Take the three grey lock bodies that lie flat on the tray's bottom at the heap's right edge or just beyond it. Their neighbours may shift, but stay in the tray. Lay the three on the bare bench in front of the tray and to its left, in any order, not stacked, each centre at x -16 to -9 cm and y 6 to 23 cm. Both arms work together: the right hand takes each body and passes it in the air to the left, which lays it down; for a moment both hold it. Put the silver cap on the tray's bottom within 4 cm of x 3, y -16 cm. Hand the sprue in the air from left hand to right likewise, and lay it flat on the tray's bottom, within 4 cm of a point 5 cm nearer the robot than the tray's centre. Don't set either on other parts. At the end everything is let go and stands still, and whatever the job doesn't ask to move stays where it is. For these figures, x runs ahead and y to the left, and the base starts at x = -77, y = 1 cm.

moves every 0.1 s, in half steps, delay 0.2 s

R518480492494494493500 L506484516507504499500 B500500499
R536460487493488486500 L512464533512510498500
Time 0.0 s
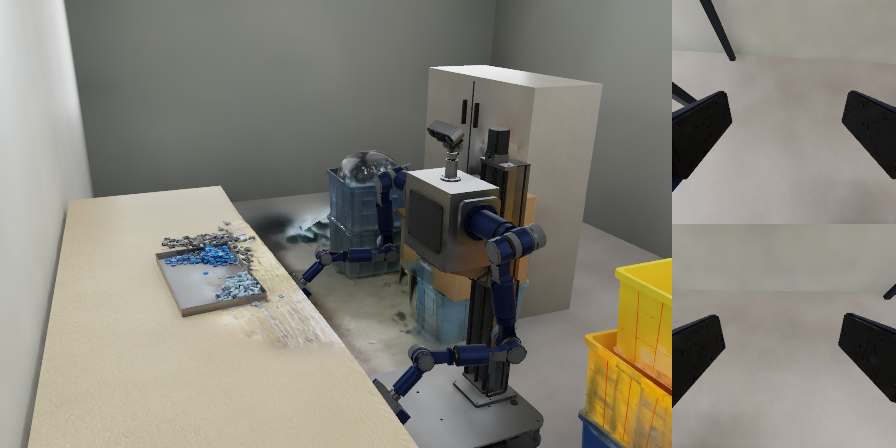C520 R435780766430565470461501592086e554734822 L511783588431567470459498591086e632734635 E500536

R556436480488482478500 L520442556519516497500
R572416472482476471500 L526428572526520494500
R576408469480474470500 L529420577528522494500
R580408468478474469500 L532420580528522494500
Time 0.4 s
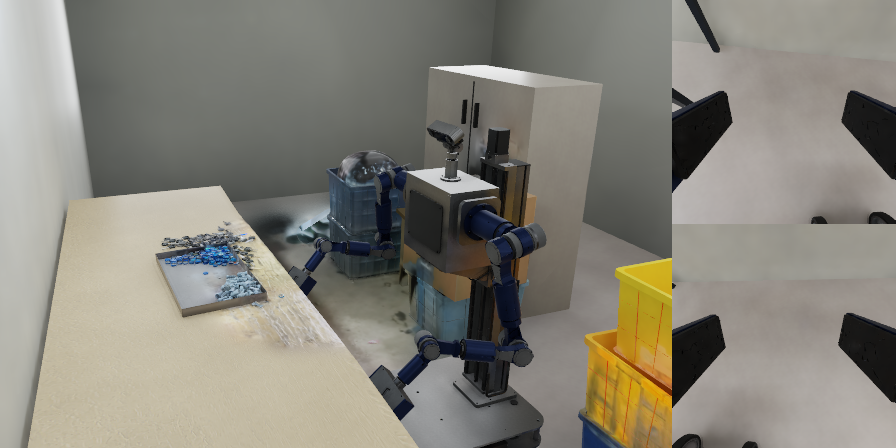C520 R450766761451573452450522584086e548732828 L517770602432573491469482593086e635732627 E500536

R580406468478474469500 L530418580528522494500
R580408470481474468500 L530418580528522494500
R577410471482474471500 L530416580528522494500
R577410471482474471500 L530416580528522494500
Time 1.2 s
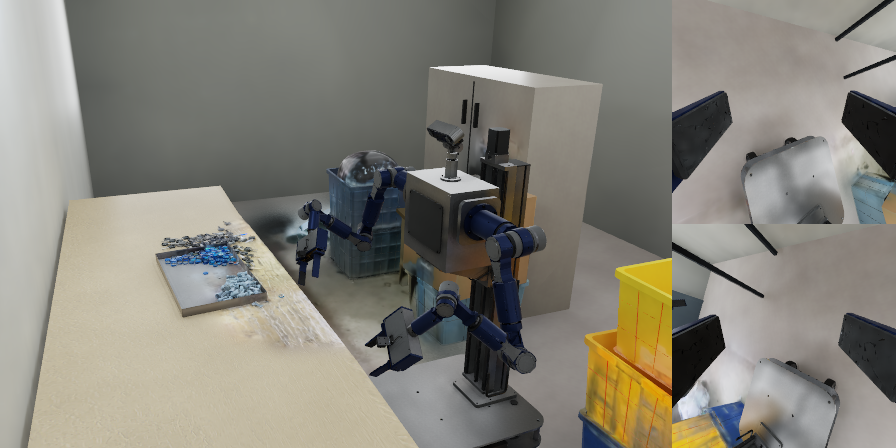C520 R478732749498566424446563556086e529726831 L529735636443571542492445583086e628726610 E500536

L508480518506506500500
R501502503 L502494505
R503502503
hold
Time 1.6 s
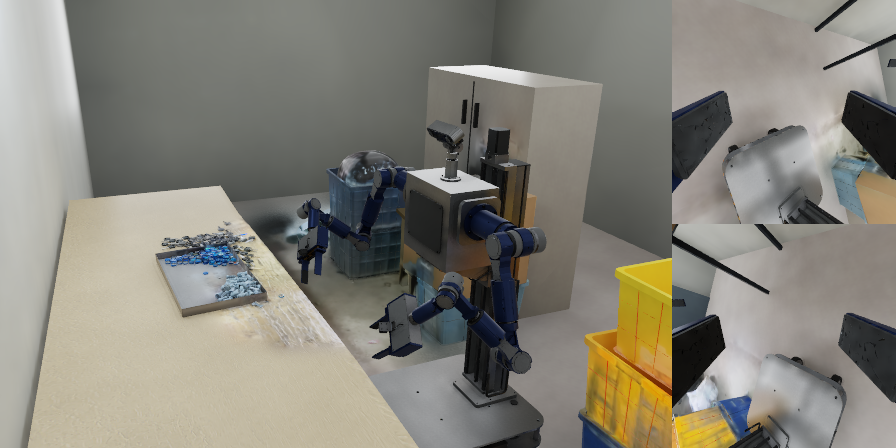C520 R478731748499565424446563555086e528725831 L530731639445569547495441581086e625724608 E500536

hold
R500486500e500486500 L500486500e497484497
R500472500e502472501 L500472500e497470497
R500466500e502466501 L500464500e496464498
R500466500e502464501 L500464500e496464498
R502466501e502464501 L500466500e498464499
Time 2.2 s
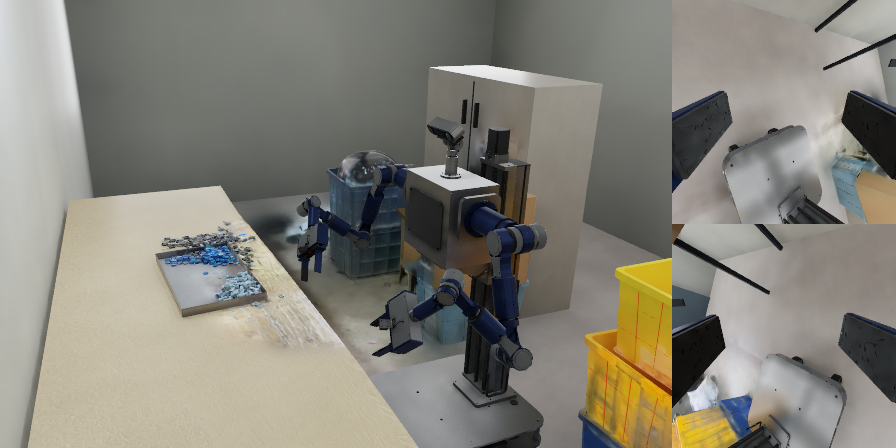C520 R478726749499565424446563555086e528721831 L531726639445569547495441581086e626720608 E500536

R502464501e502464501 L500466500e498464499
R500464500e502464501 L500464500e496462498
R500466500e502464501 L500464500e496462498
R500466500e502466501 L500464500e496464498
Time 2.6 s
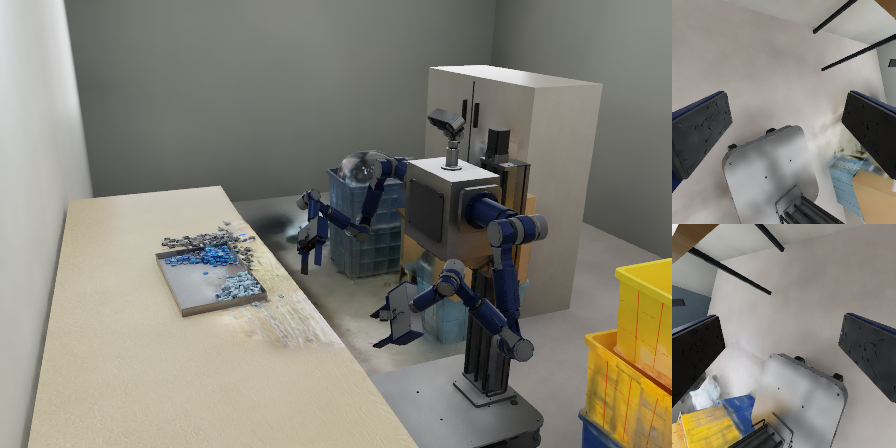C520 R478720749499565424446563555086e528715831 L531720639445569547495441581086e626714608 E500536

R500464500e502466501 L499464502e496464498
R502464501e502464501 L499464502e498464499
R501466503e502464501 L500466500e498464499
R499466502e502466501 L500466500e498464499
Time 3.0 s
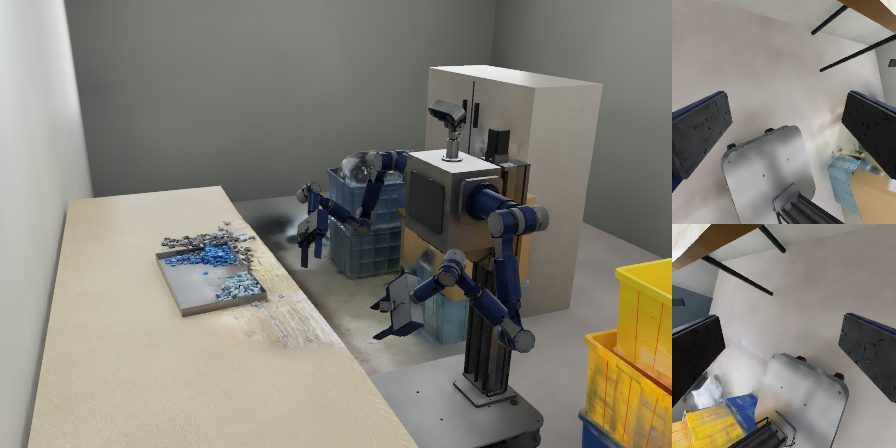C520 R478712749499565424446563555086e528707831 L531712639445569547495441581086e626706608 E500536

R500466500e502464501 L500464500e498464499
R500466500e502464501 L500464500e498462499
R500464500e502466501 L500464500e498464499
R502464501e502466501 L500466500e498464499
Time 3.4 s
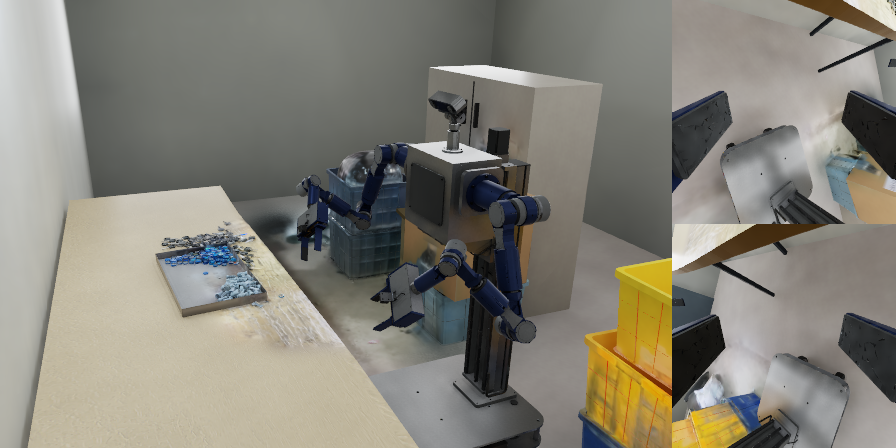C520 R478705749499566424446563555086e528700831 L531705639445569547495441581086e626699608 E500536

R502466501e502466501 L500466500e498464499
R500466500e502466501 L500464500e496464498
R500464500e502464501 L500464500e496462498
R500464500e502464501 L499464502e498462499
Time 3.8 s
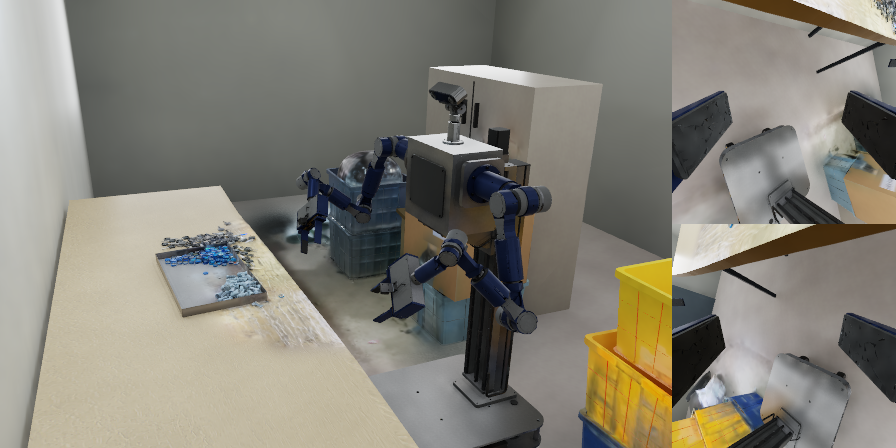C520 R478698749499566424446563555086e528693831 L531698639445569547495441581086e626692608 E500536

R500466500e502466501 L499464502e496464498
R502466501e502466501 L500464500e496464498
R500464500e502466501 L500466500e498464499
R500464500e502464501 L500466500e498464499
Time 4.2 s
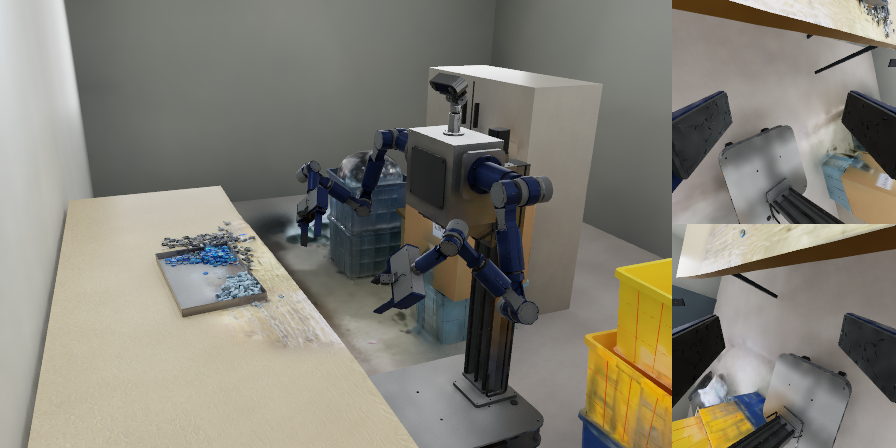C520 R478691749499566424446563555086e528686831 L531691639445569547495441581086e626685608 E500536

R500466500e502466501 L500464500e498464499
R500466500e503466499 L500464500e499464497
R500464500e502466501 L500466500e498464499
R500464500e502464501 L500464500e498464499
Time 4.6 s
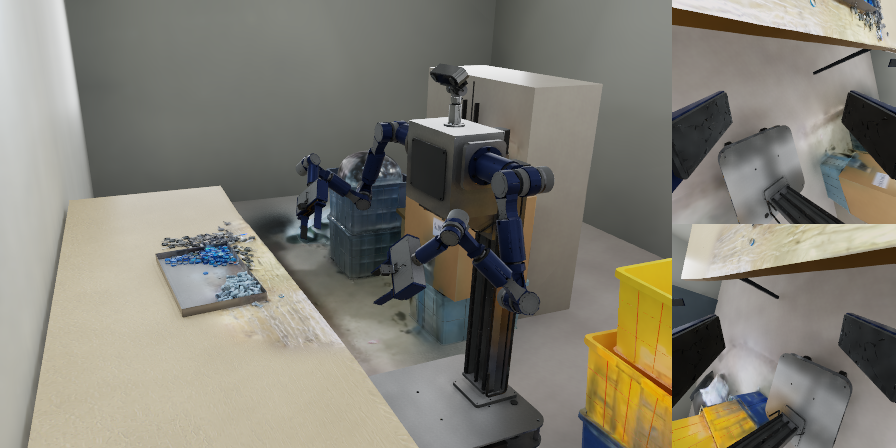C520 R478685749499566425446563555086e528680831 L531685639445569547495441581086e626679608 E500536

R500466500e502466501 L500464500e498464499
R500470500e502470501 L500468500e498468499
R502484501e502484501 L500484500e498482499
R500496500e507492499 L500496500e503490503
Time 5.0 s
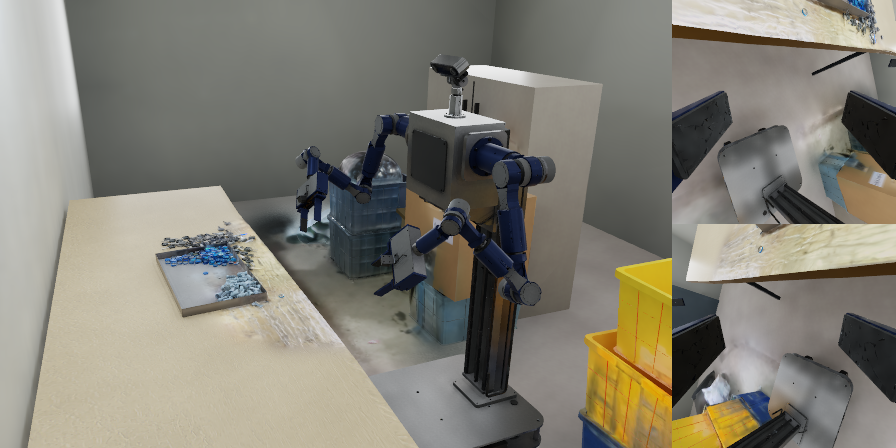C520 R478678749499565424446563556086e527674831 L530678639445569547495441581086e625673607 E500536

Re509492499 Le503492503
Re509492499 Le502492505
Re509492499 Le504492506
Re509492499
Re509492499
Re509492499
Re509492499
B505500500
B510500500
B515499500
B518499500
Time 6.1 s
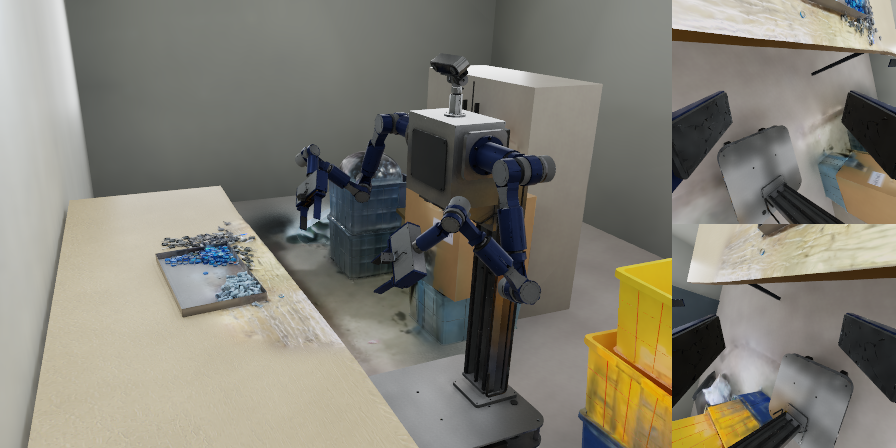C520 R477678748499566424446563556086e526673831 L530678638445569547495441581086e624672606 E500536

B519499500
B519499500
B519498500
B519498500
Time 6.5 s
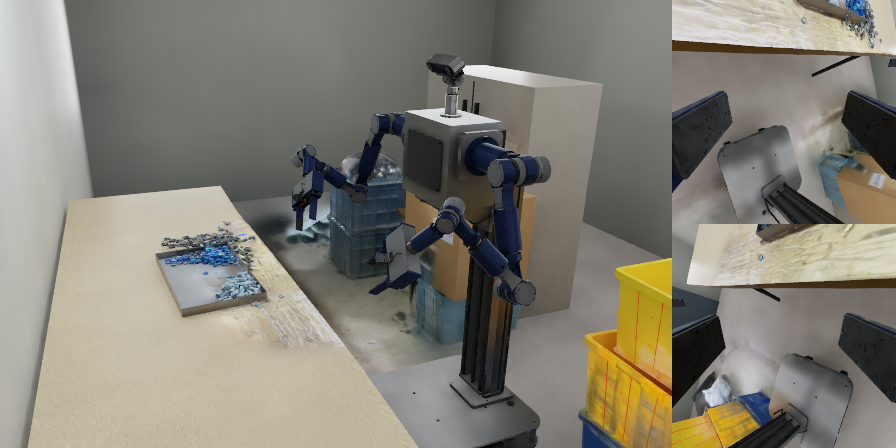C520 R473678747499566424446563556086e522673829 L526678637445569547495441581086e620672605 E500536

B519498500
B519498500
B519498500
B518498500
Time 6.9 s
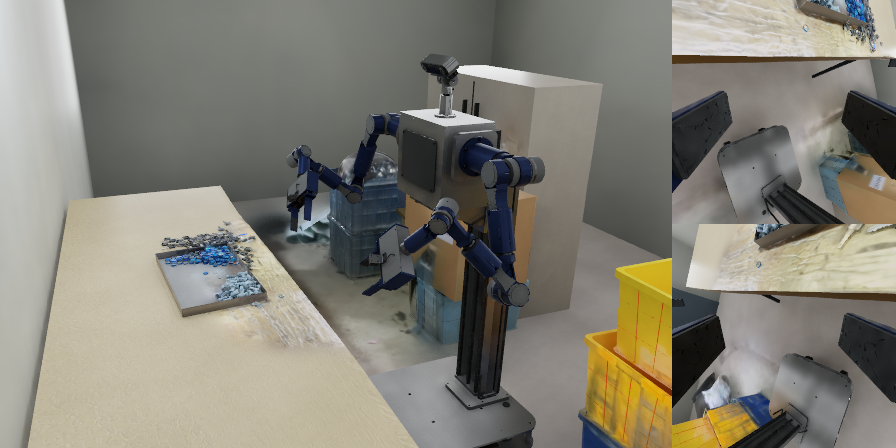C520 R469678745499566424446563556086e518673827 L521678635445569547495441581086e616672603 E500536

B518498500
B518498500
B519498500
B519497500
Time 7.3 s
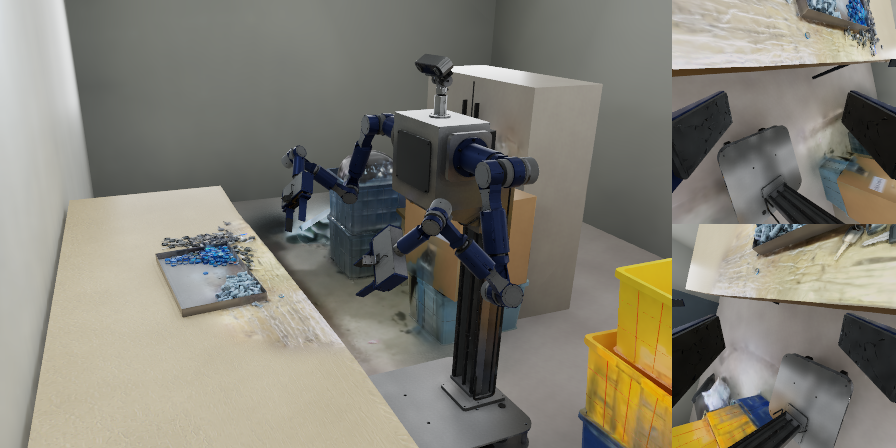C520 R464678743499566424446563556086e513673826 L517678633445569547495441581086e611672601 E500536

B519497499
B519497500
B519498500
B519498500
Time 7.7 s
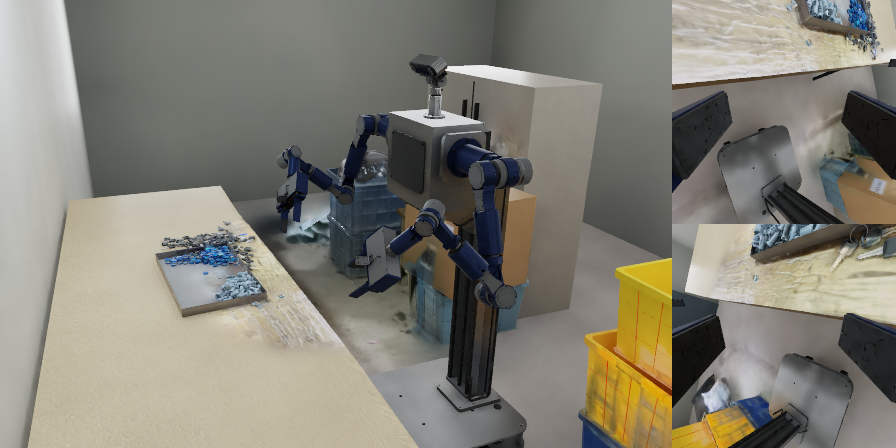C520 R460678742499566424446563556086e509673824 L512678632445569547495441581086e607672600 E500536

B519498500
B519498500
B519498500
B519498500
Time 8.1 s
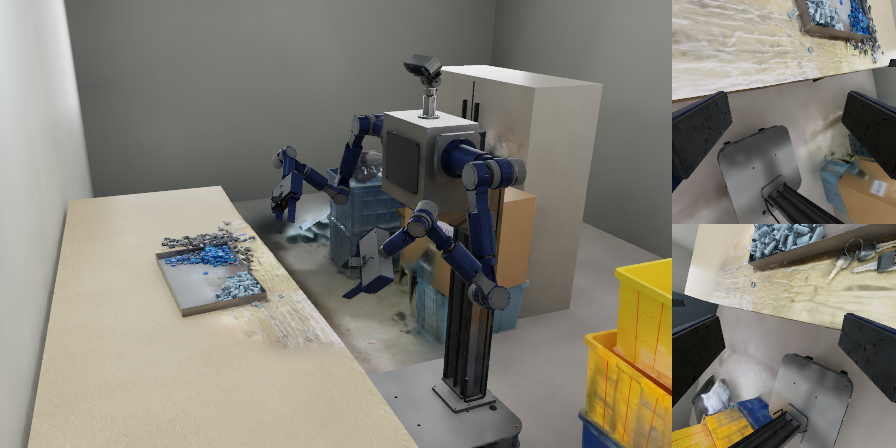C520 R455678740499566424446563556086e504673822 L508678630445569547495441581086e602672598 E500536

B519498500
B519497500
B519497500
B519497500
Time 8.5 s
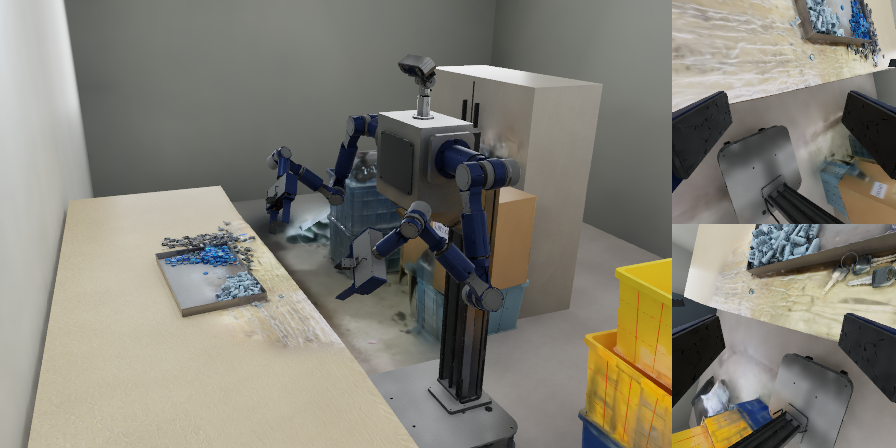C520 R450678738499566424446563556086e499673821 L503678628445569547495441581086e597672596 E500536

B519498500
B519498500
B519498500
B519498500
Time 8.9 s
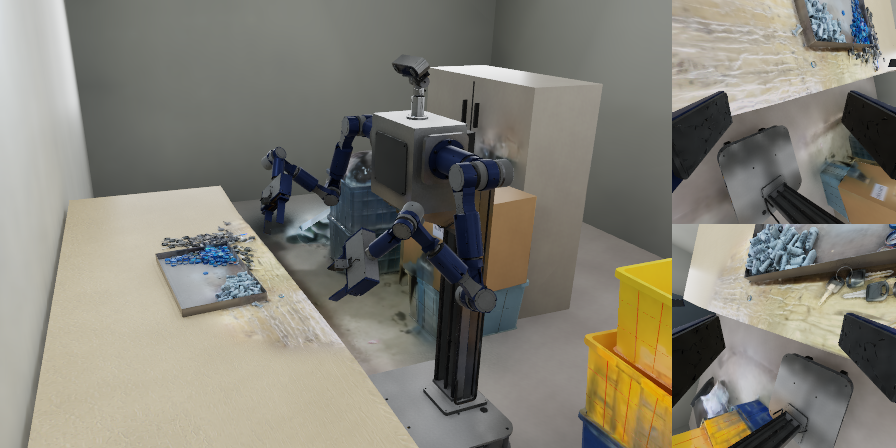C520 R446678737499566424446563556086e495673819 L498678627445569547495441581086e593672595 E500536

B518498500
B518498500
B518498500
B519498500
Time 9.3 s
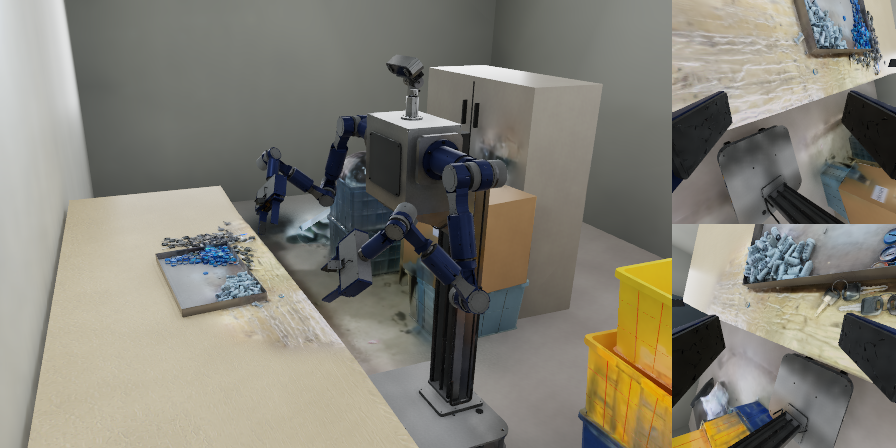C520 R441678735499566424446563556086e490673817 L494678625445569547495441581086e588672593 E500536

B519497500
B519497500
B519497500
B519498500
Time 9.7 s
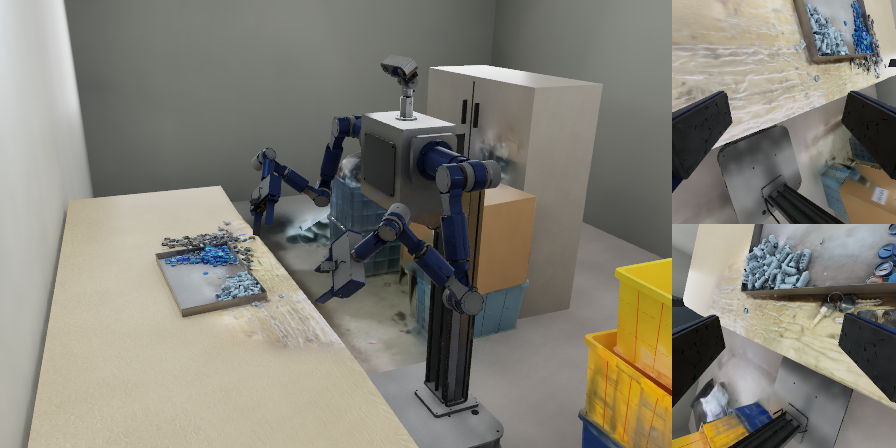C520 R436678733499566424446563556086e485673816 L489678623445569547495441581086e583672591 E500536

B519498500
B519498500
B519498500
B519498500
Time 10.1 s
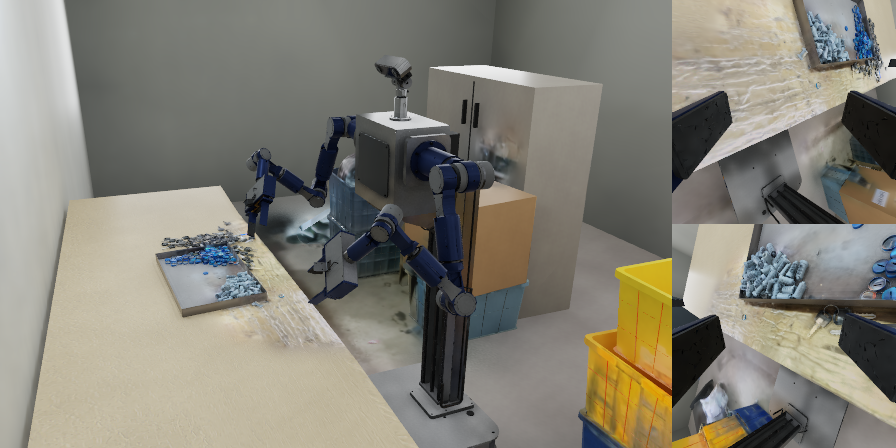C520 R432678732499566424446563556086e481673814 L485678622445569547495441581086e579672590 E500536

B519498500
B519498500
B519497500
B519497500
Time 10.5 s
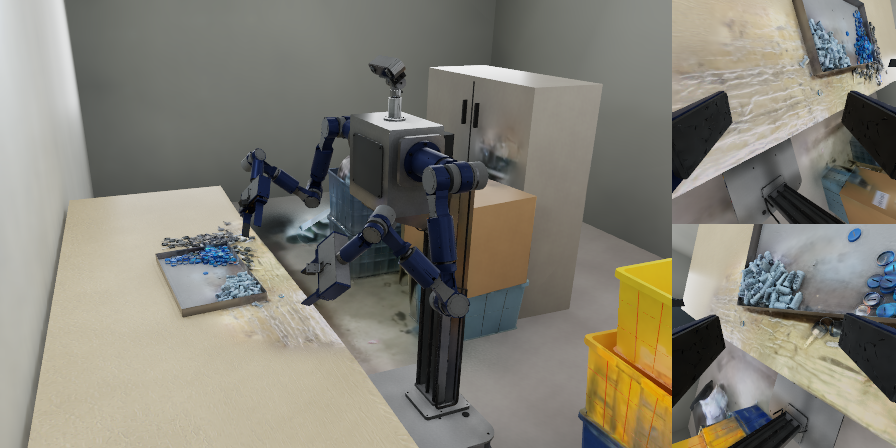C520 R428678730499566424446563556086e476673813 L480678620445569547495441581086e575672588 E500536

B519497500
B519498500
B519498500
B519498500
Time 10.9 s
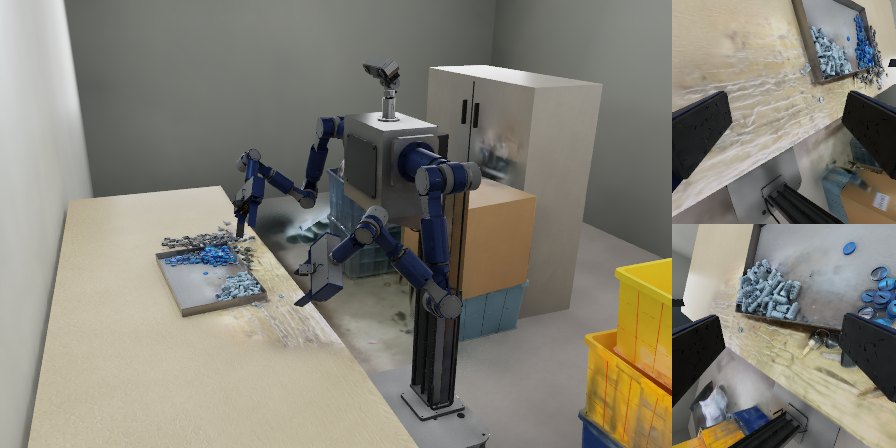C520 R423678728499566424446563556086e472673811 L475678618445569547495441581086e570672587 E500536

B518498500
B518498500
B513498500
B509498500
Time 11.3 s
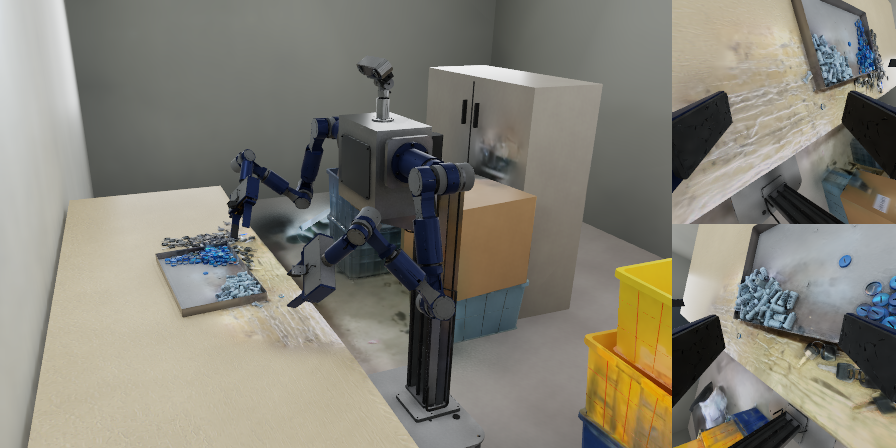C520 R418678727499566424446563556086e467673809 L470678616445569547495441581086e565672585 E500536

B505498500
hold
hold
hold
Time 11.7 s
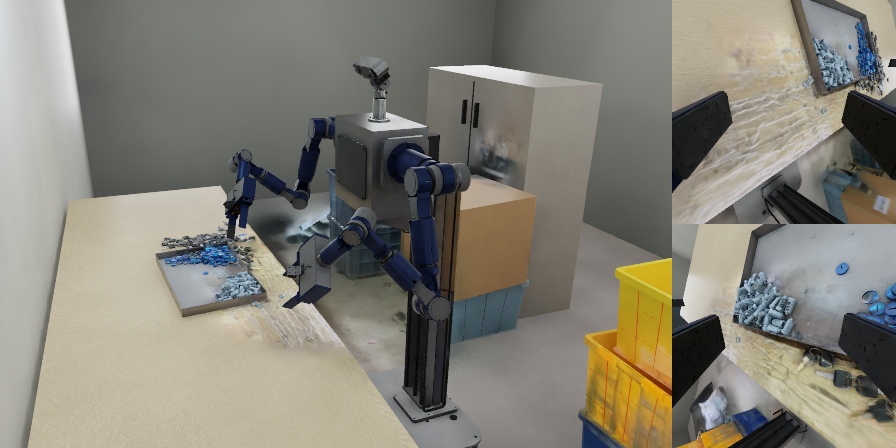C520 R417678726499566424446563556086e466673809 L469678616445569547495441581086e564672584 E500538

E500592
E500592
E500546
E500509
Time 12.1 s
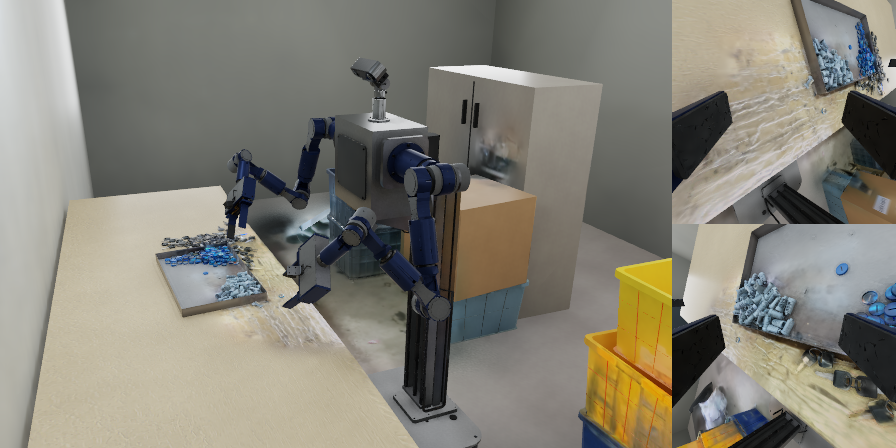C520 R417678726499566424446563556086e465673809 L469678616445569547495441581086e564672584 E500547

hold
hold
R500506485510506498473
R496512468522512494473
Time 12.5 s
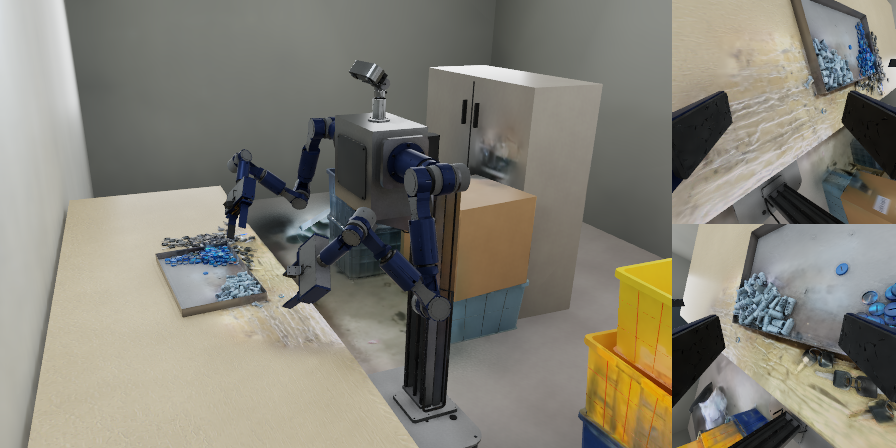C520 R417679726499567426447563557077e463672806 L469678616445569547495441581086e563672584 E500554

R493518443538518492491
R491522427550524488500
R490520420552526489500
R489520417554526490500
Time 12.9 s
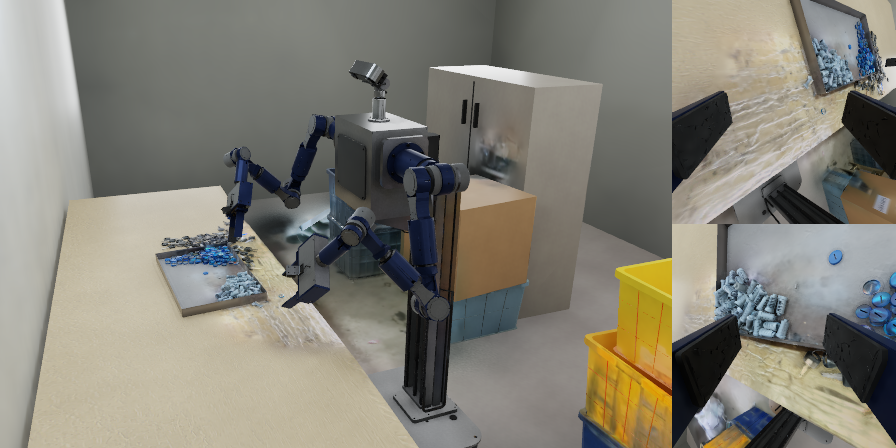C520 R416683716495584446461548578061e454666794 L469678616445569547495441581086e563672584 E500554

R491520416555526488500
R493520417555526488500
R497536434541520489500
R499552450529514493500
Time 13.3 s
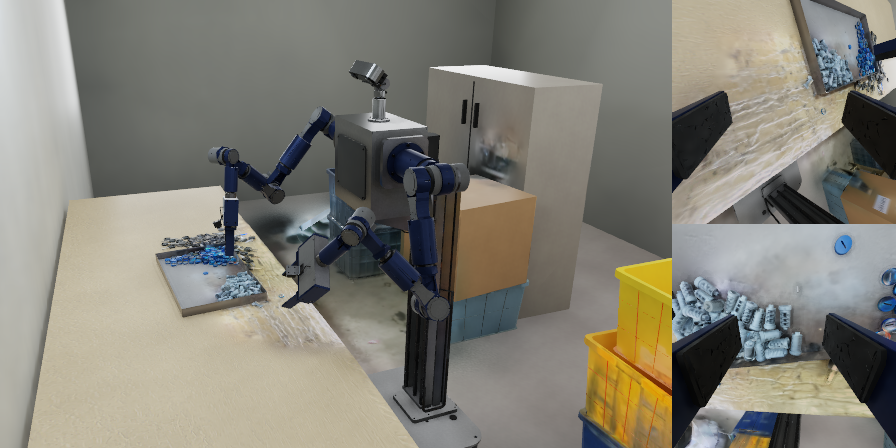C520 R414689699498599487483513598061e444653766 L469678616445569547495441581086e563672584 E500554

R499552476516506498500
R501542492
R500524500
R500506500
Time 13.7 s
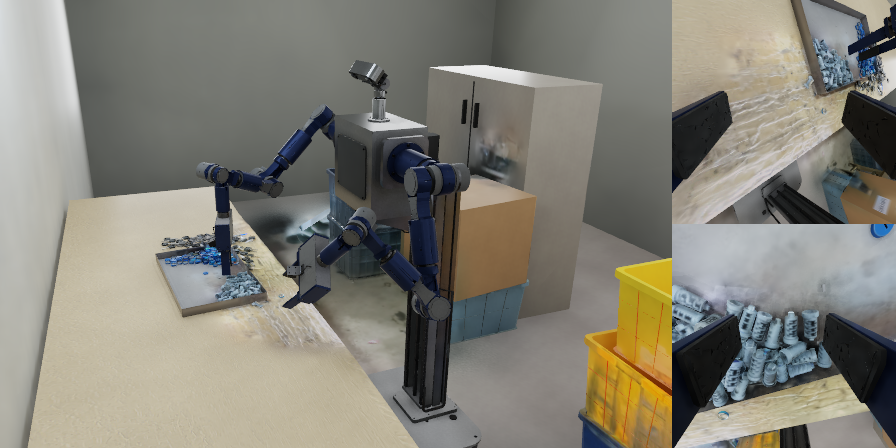C520 R414699691500600499488501599061e444644751 L469678616445569547495441581086e564672584 E500554

hold
hold
hold
R502500522513500501465
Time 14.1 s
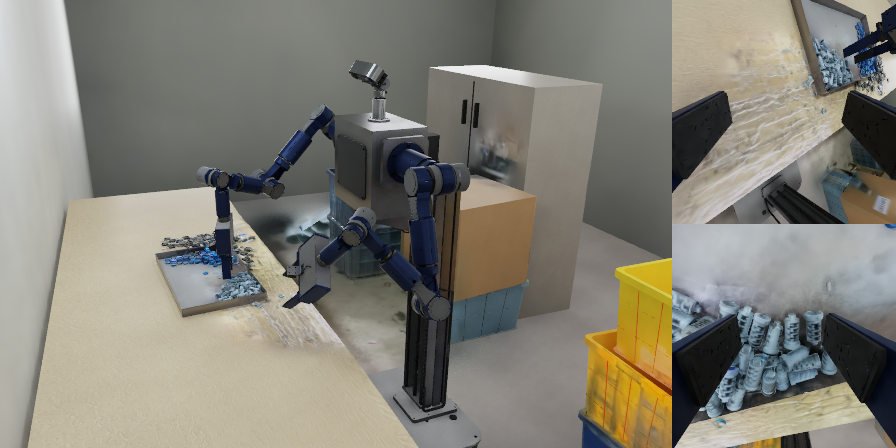C520 R414700692501600500489500599061e445644751 L469678616445569547495441581086e564672584 E500554

R506502542525500502465
R505508530519498501488
R502516516509498499500
R501510507
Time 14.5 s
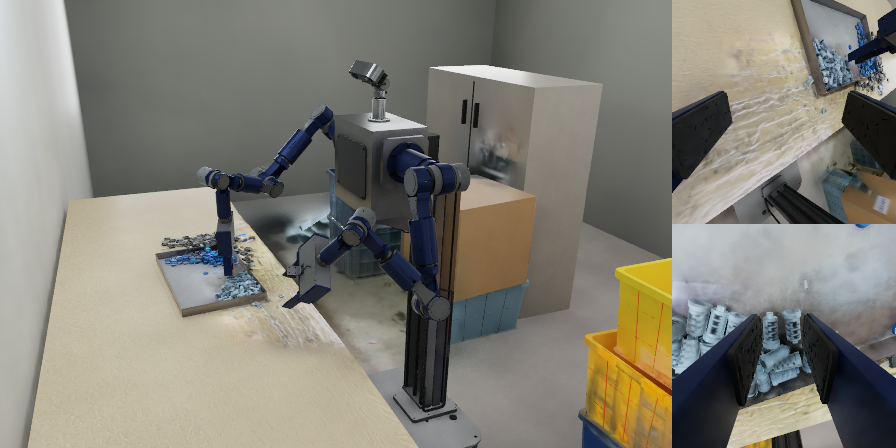C520 R415701697500599512488488599028e444643750 L469678616445569547495441581086e564672584 E500554

hold
hold
hold
hold
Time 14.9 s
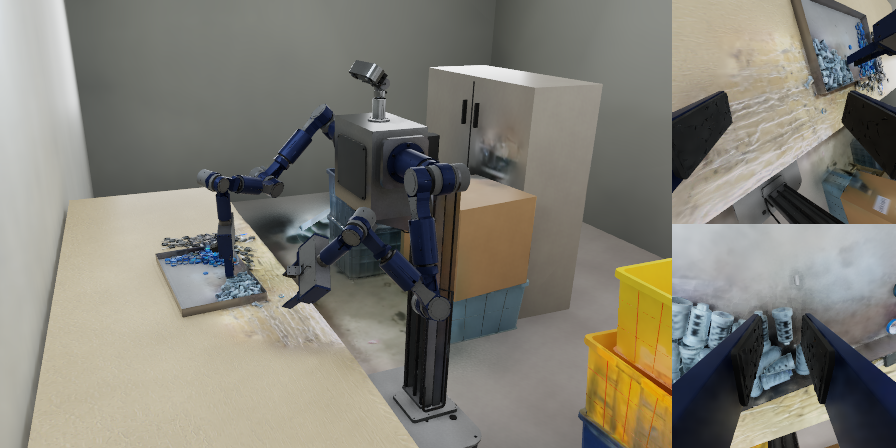C520 R415703698500599513488487598027e444643750 L469678616445569547495441581086e564672584 E500554

R494500500
R487504499
R492506499
R492506499
R490506498
R490506498
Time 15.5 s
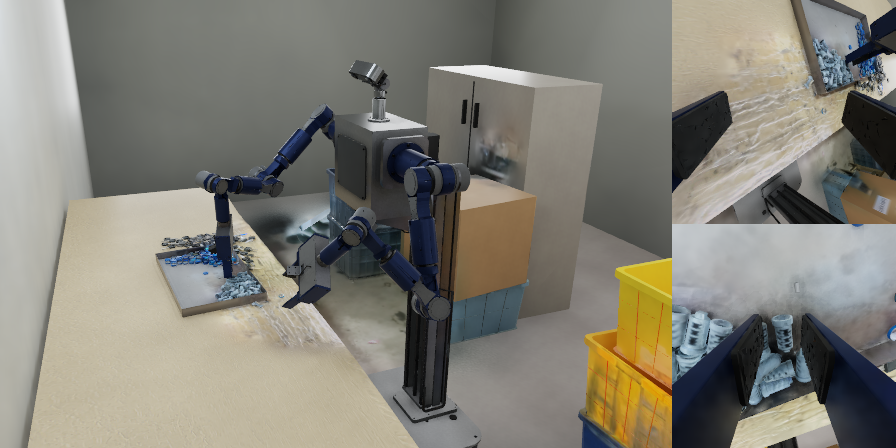C520 R413704698500599514488486598027e444642749 L469678616445569547495441581086e564672584 E500554

R490506498
R491506501
R492504499
R494504500
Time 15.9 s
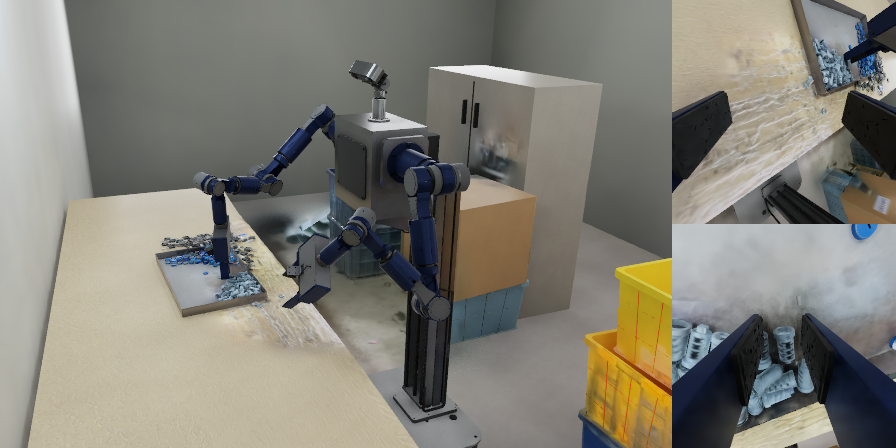C520 R411705698499599514488487598027e444641749 L469678616445569547495441581086e564672584 E500554

R492502499501500503500
R492500499
R491500501
R492500499
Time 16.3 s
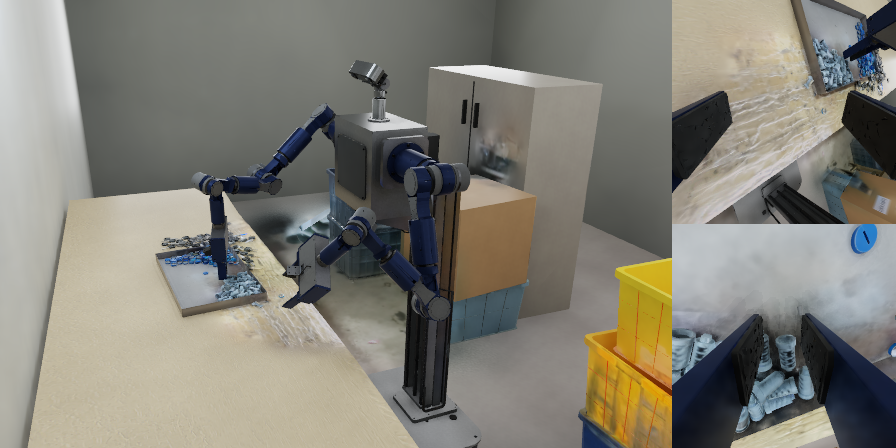C520 R409705697499599514487486598026e443640748 L469678616445569547495441581086e564672584 E500554

R492500499
R492500499
R490500498
R492500499
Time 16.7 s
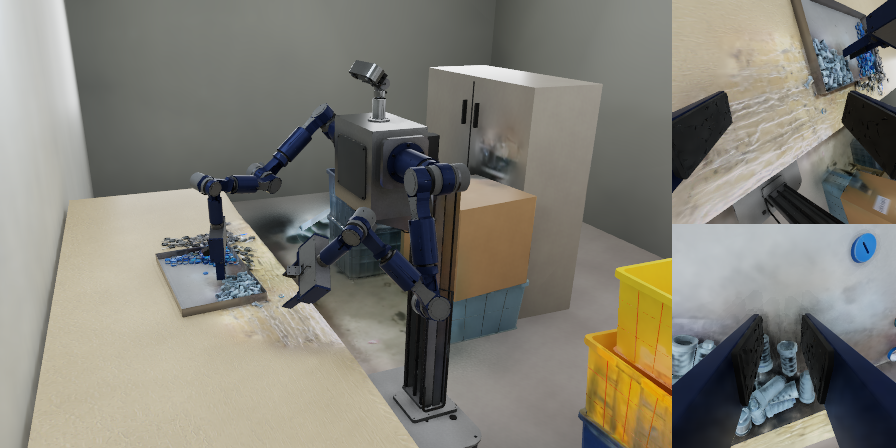C520 R407705697499599513487486598026e443638747 L469678616445569547495441581086e564672584 E500554

hold
hold
hold
hold
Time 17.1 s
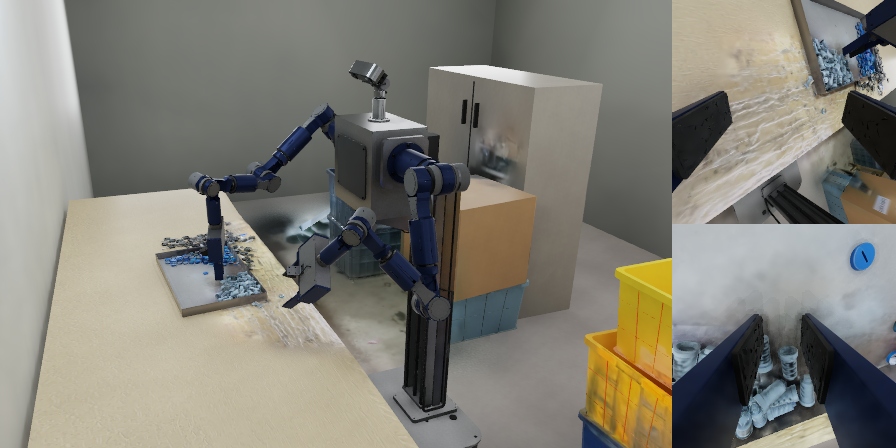C520 R407705697499599513487487598026e443639748 L469678616445569547495441581086e564672584 E500554

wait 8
R500494494492500499500
R501490487484500498500
R501496483484500498500
R500500478484500498500
R502502490490500498500
hold
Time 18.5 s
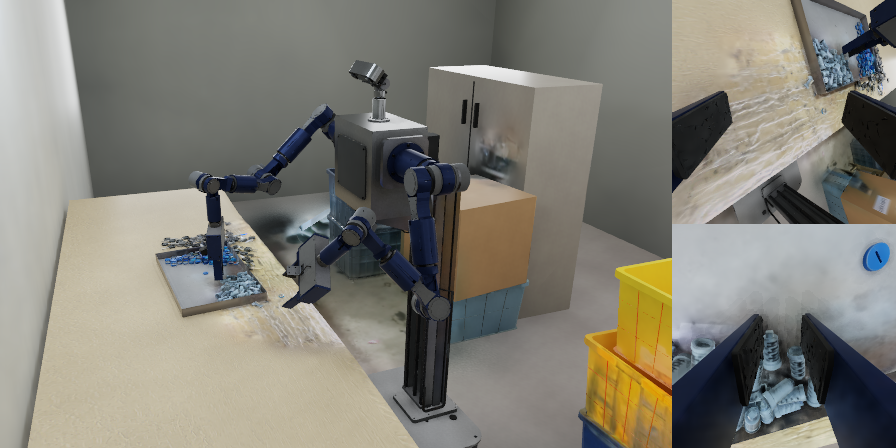C520 R407705693500600502488498599026e442641751 L469678616445569547495441581086e564672584 E500554

hold
hold
hold
R502504494500496500500
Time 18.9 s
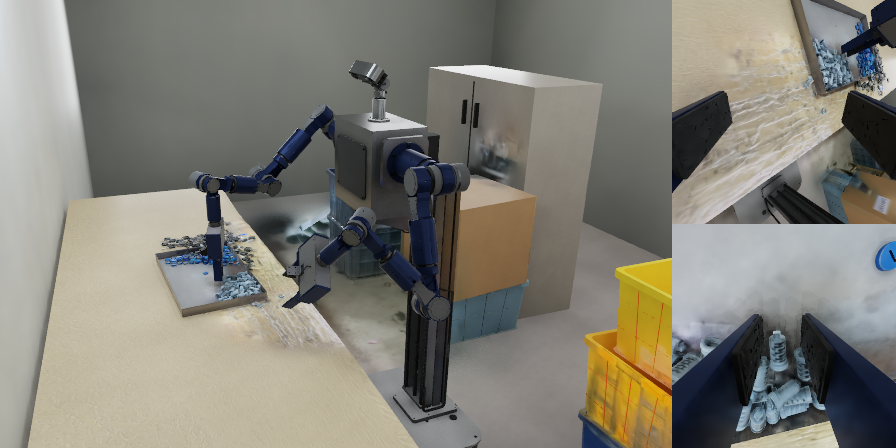C520 R407705693500600501487499599026e443643751 L469678616445569547495441581086e564672584 E500554

R506510492500490500500
R504512495
R502512496
R503510499
R504506502
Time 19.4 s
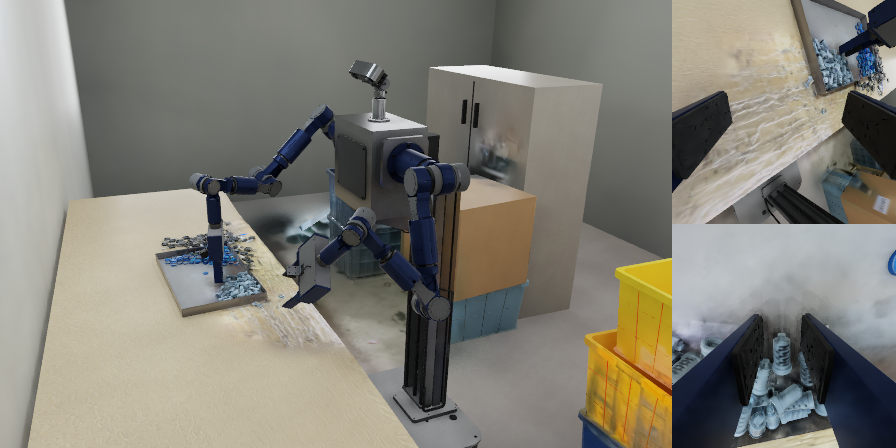C520 R407707692500600500484500599026e443643751 L469678616445569547495441581086e564672584 E500554

R502504501500500500473
R502502501500502500473
R500498500498500499487
R500500500500500500487
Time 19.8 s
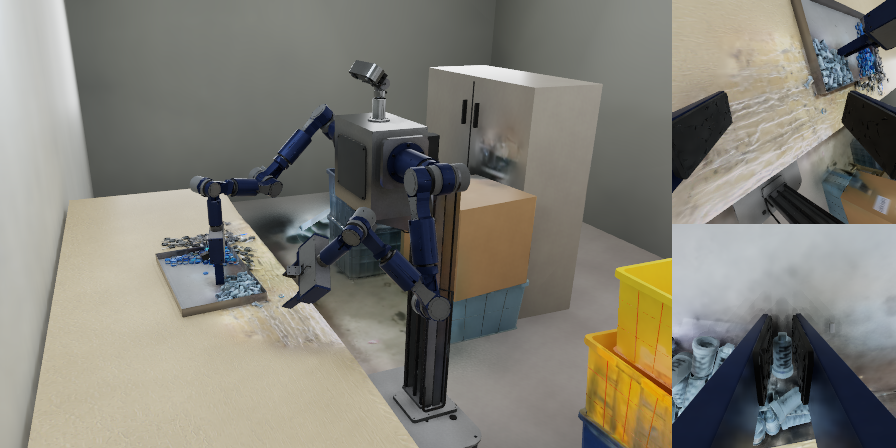C520 R408708692501600500483500599013e443643751 L469678616445569547495441581086e564672584 E500554

R500500500500500500487
R500472500 L496502526504502495460
R498444499 L492504551510502491460
R507428494494500498490 L484504580518502488469
